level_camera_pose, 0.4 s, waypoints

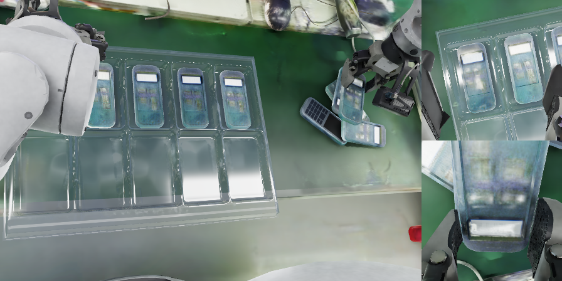R 550 632 402, -3 99 -12, -97 0 23, 54. L -31 498 317, 4 73 68, 100 0 -6, 77. Camera 704, 31 89 33, 94 -33 0
R638658350497599488403500523054 L492624329504573568600500494077

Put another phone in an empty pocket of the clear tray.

R607654330499599488400500504013 L492624329504573568600500494076
